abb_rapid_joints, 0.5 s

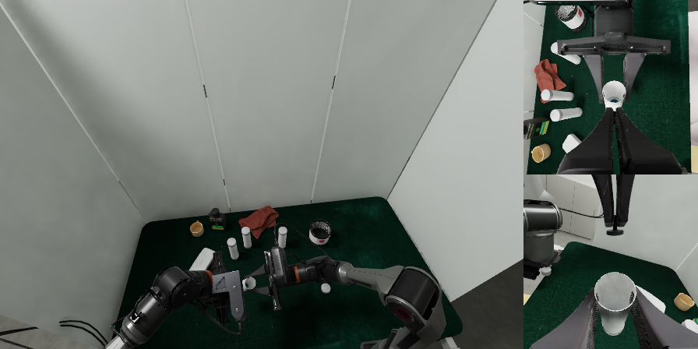R joints 40 98 -43 -67 -56 19, 194 74 232, -2 98 -21, 95 8 31, 31. L joints -42 61 -60 -12 60 52, 170 103 304, 31 -48 -82, -95 -9 -31, 2. Camera -80 37 975, 70 -4 -71, -8 -100 -3
T_ROB_R: MoveAbsJ [40.0,98.1,-43.1,-67.3,-55.7,19.0], vmax, fine, tool0;
T_ROB_R: g_MoveTo 31.1;
T_ROB_L: MoveAbsJ [-41.6,60.7,-59.7,-11.9,60.0,52.5], vmax, fine, tool0;
T_ROB_L: g_MoveTo 2.4;

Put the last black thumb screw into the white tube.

T_ROB_R: g_MoveTo 0.0;
T_ROB_L: MoveAbsJ [-46.7,65.5,-58.9,-10.2,53.3,48.5], vmax, fine, tool0;
T_ROB_L: g_MoveTo 0.0;
